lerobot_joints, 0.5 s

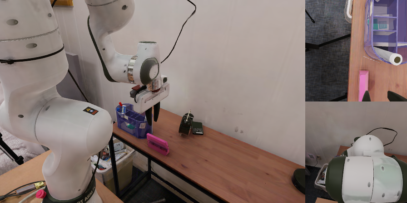R joints 21 -7 -15 -156 -10 153 -31, 403 47 146, 1 0 -100, 100 1 1, 33. Camera -136 -374 616, 69 54 -48, 62 -79 0
{"j1.pos": 21.1, "j2.pos": -7.0, "j3.pos": -14.5, "j4.pos": -156.2, "j5.pos": -9.9, "j6.pos": 152.9, "j7.pos": -30.8, "grip.pos": 37}

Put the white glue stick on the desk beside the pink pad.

{"j1.pos": 24.9, "j2.pos": -2.1, "j3.pos": -8.6, "j4.pos": -143.0, "j5.pos": -5.8, "j6.pos": 136.6, "j7.pos": -16.0, "grip.pos": 39}
